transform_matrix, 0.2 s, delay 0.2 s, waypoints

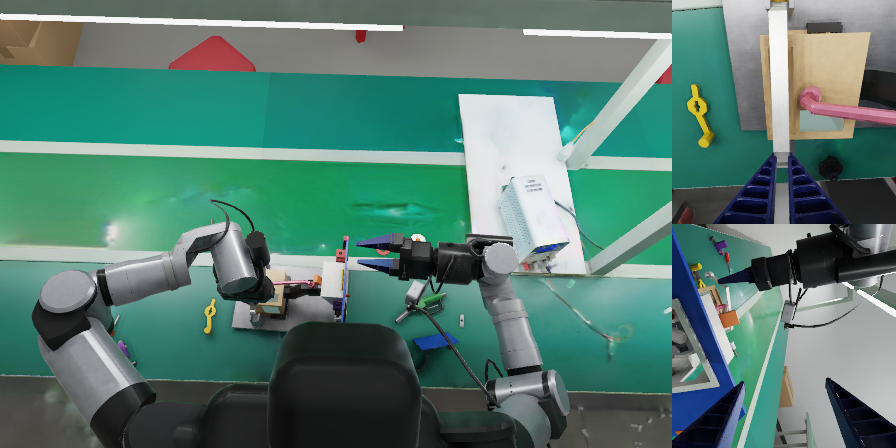R 394 -69 265, 4 99 -11, 20 10 98, 69. L 317 180 134, 1 0 -100, -5 -100 0, 12. Camera 30 -11 1227, 41 0 -91, 3 -100 1
right matrix: -0.980 0.196 0.042 0.394 0.062 0.098 0.993 -0.069 0.191 0.976 -0.108 0.265; gripper: 0.069
left matrix: 0.999 -0.048 0.008 0.317 -0.048 -0.999 -0.004 0.180 0.008 0.003 -1.000 0.134; gripper: 0.012

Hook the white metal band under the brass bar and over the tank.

right matrix: -0.979 0.201 0.040 0.394 0.061 0.096 0.994 -0.070 0.196 0.975 -0.106 0.266; gripper: 0.070
left matrix: 0.997 -0.046 0.068 0.311 -0.045 -0.999 -0.008 0.180 0.068 0.005 -0.998 0.126; gripper: 0.000
